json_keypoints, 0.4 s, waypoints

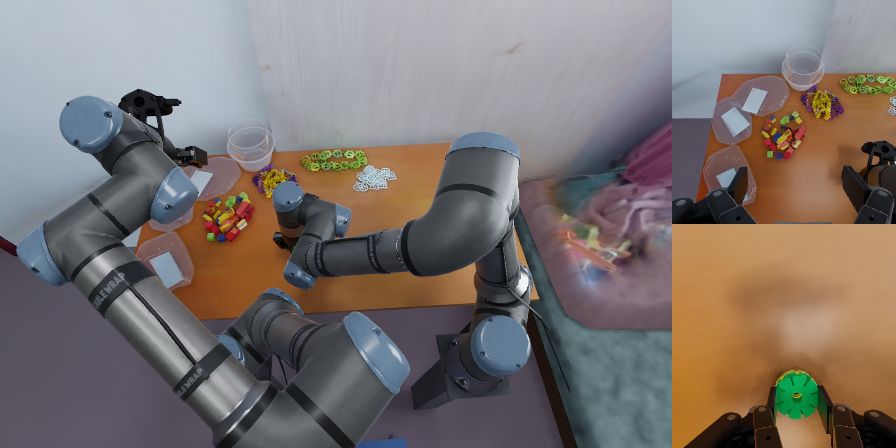R 354 145 24, 0 0 -100, -26 -96 0, 40. L 372 361 442, 49 1 -87, 0 -100 -1, 87. Camera -177 48 1079, 51 -2 -86, -6 -100 -2
{"right": {"points": [354.1, 144.1, 143.9, 362.1, 173.5, 24.1, 346.3, 115.7, 23.8]}, "left": {"points": [313.9, 360.2, 547.0, 372.3, 307.2, 441.8, 372.5, 414.6, 442.6]}}

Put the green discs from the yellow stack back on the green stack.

{"right": {"points": [354.0, 144.1, 149.9, 362.5, 167.9, 30.0, 345.9, 121.4, 29.8]}}
